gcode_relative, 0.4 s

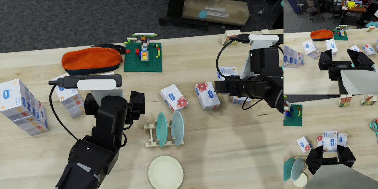R 388 -258 107, 55 0 -84, -5 -100 -4, 60. L 358 126 184, 88 -10 -46, -10 -99 1, 80. Camera 19 90 768, 49 -5 -87, -11 -99 0

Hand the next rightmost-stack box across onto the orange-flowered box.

T1 G91 G1 X0.5 Y-3.8 Z-1.2 A-0.1 B0.0 C-3.0 S42.3
T2 G91 G1 X1.1 Y1.4 Z-1.0 A0.8 B-0.4 C2.7 S80.4
